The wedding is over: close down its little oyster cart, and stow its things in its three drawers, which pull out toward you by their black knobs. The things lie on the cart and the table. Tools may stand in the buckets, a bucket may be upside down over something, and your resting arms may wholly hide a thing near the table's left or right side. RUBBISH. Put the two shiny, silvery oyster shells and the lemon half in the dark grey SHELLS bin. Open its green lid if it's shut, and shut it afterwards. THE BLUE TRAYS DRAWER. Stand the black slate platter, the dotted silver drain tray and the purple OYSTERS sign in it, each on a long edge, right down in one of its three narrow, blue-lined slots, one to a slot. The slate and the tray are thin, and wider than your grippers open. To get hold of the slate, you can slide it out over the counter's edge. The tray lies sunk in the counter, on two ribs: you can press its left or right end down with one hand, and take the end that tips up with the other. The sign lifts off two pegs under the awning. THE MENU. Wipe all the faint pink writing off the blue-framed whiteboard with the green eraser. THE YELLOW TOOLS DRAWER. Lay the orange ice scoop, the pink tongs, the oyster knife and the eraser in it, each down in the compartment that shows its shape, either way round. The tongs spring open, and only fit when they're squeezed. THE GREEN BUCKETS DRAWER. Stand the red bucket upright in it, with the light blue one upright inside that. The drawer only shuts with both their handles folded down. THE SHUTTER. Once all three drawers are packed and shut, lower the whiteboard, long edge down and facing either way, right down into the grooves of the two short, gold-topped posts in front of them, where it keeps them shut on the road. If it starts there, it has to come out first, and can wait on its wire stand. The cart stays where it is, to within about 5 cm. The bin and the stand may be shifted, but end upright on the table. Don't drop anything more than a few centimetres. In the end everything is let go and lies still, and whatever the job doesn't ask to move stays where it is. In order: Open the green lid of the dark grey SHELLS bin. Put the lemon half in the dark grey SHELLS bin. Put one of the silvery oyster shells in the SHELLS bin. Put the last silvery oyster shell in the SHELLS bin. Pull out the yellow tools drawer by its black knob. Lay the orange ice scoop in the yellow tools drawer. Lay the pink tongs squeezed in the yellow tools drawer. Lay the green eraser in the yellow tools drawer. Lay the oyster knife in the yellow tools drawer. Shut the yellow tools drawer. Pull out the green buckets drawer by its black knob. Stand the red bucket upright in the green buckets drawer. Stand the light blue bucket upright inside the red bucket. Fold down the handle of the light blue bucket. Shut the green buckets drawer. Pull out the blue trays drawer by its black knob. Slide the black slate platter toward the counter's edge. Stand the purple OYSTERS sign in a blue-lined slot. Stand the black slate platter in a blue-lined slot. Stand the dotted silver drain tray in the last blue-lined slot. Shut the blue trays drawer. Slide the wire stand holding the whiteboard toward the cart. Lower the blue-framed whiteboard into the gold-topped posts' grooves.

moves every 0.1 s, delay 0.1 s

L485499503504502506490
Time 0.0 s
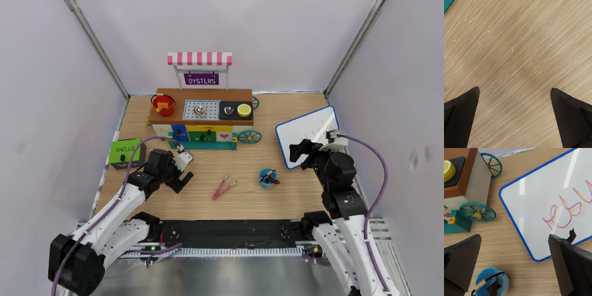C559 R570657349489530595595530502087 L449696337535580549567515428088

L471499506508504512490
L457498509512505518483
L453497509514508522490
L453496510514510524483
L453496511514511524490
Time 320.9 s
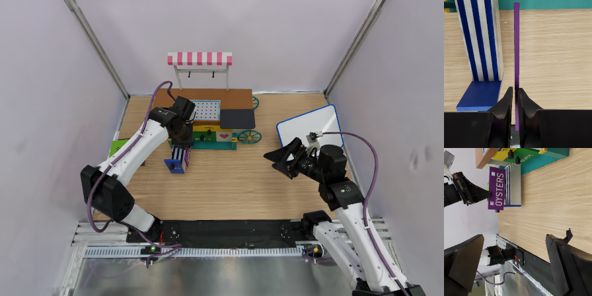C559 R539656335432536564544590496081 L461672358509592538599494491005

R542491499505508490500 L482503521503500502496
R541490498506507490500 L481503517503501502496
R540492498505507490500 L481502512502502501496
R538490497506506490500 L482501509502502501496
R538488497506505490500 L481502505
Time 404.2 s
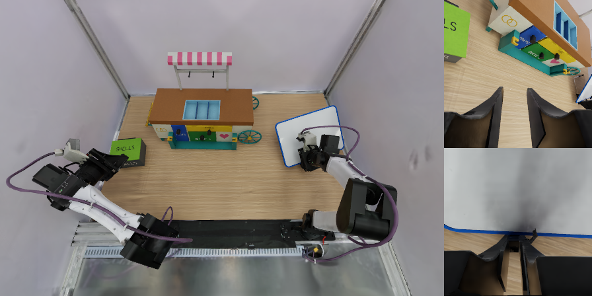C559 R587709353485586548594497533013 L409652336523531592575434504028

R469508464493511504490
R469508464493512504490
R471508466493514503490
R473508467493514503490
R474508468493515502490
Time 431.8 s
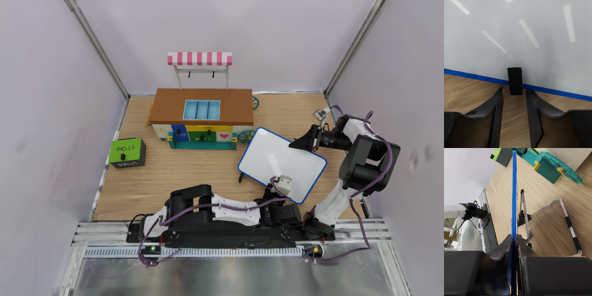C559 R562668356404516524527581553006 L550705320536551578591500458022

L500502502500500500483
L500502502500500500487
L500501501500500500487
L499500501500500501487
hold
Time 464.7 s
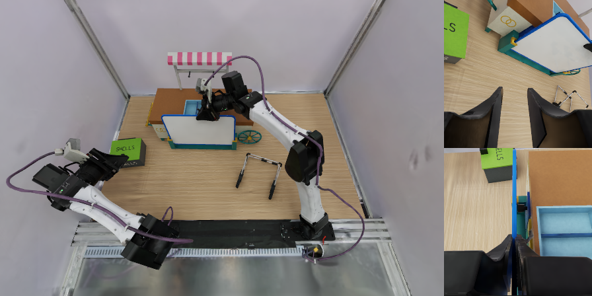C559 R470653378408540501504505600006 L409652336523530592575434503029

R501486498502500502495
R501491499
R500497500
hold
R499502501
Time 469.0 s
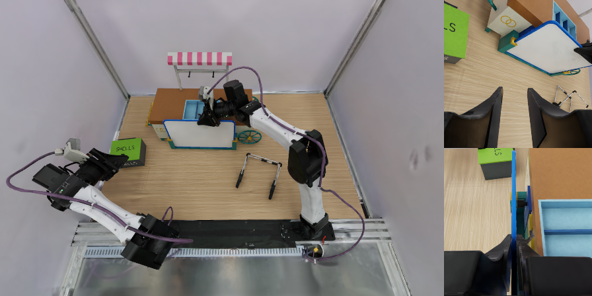C559 R470661378407538503504502600018 L409652336523530592575434503029

R500502498
R500502497
R500502497
R500501498
R500488498
R500474498
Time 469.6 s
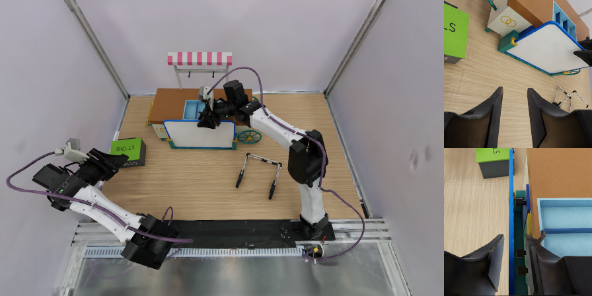C559 R470661379408538503504502600029 L409652336523530592575434503029

R500461498
R499450499
R513466494
R527486488
R536502485496499499500
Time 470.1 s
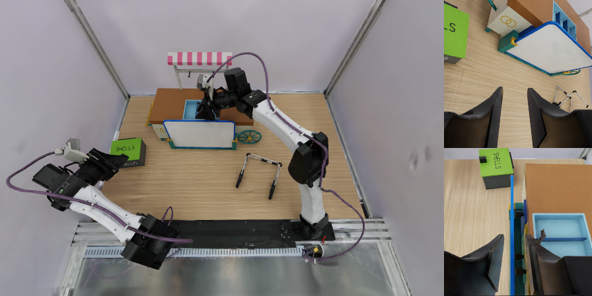C559 R472648377407538503504502600029 L409652336523530592575434503029

R529501488
R523494490
R517493490502497502500
R517497490501497501500
R516496493502498502500
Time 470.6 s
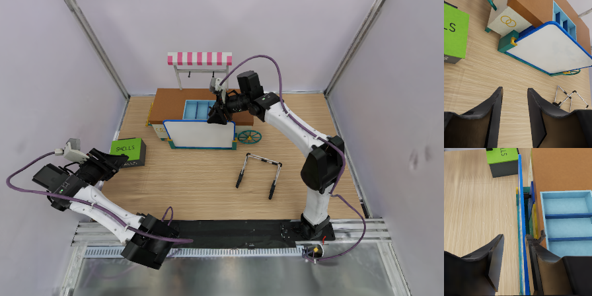C559 R482649374408539503505505600029 L409652336523530592575434503029

R515497494
R512498494
R509496495502498502500
R508495496502498502500
R509496496502498502500
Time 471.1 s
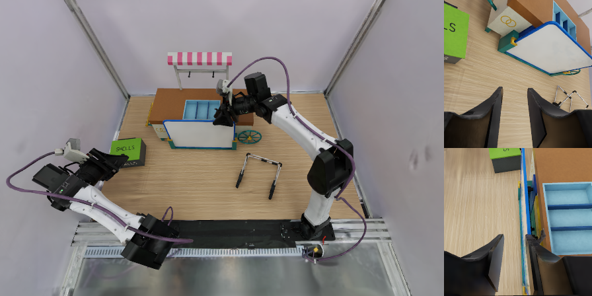C559 R488649371408539503506504600029 L409652336523530592575434503029

R509496496501498502500
R506497497
R503497498
R501499498
R500499498
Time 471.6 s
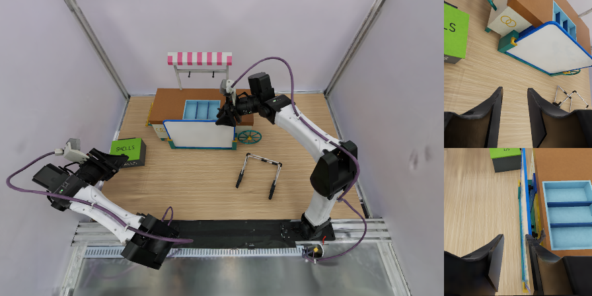C559 R490648371408539504505504600029 L409652336523530592575434503030

R501499498
R501499498
hold
hold
hold
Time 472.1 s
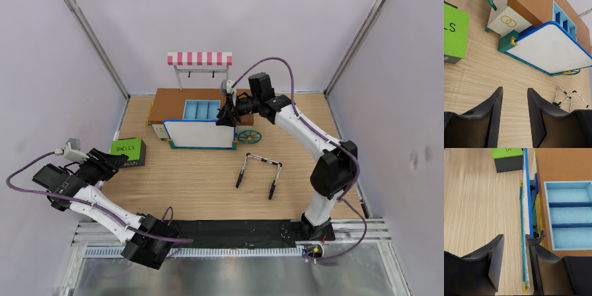C559 R490648370408538502504504600029 L409652336523530592575434503030

hold
hold
hold
hold
hold
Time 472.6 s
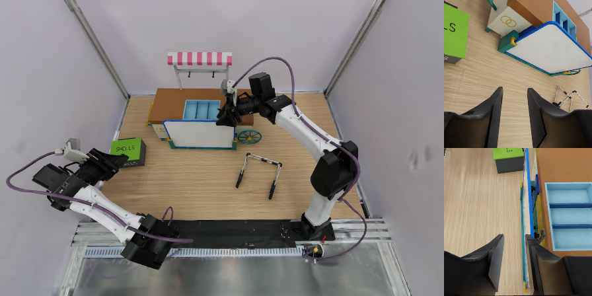C559 R490647370407538502503504600029 L409652336523530592575434503030

hold
hold
hold
hold
hold
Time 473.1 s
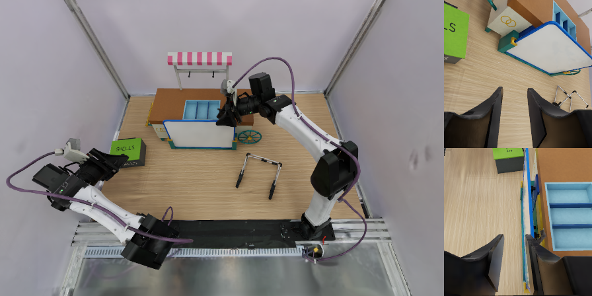C559 R490647370407538502503504600029 L409652336523530592575434503030

hold
hold
hold
hold
hold
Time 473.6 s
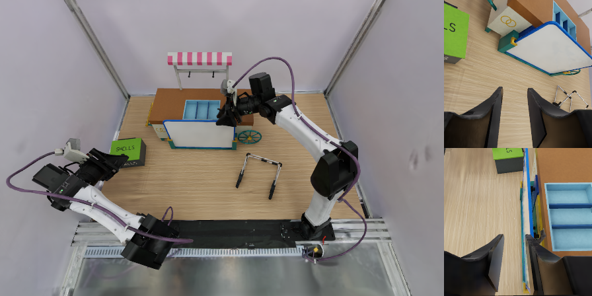C559 R490647370407538502503504600029 L409652336523530592575434503030

done
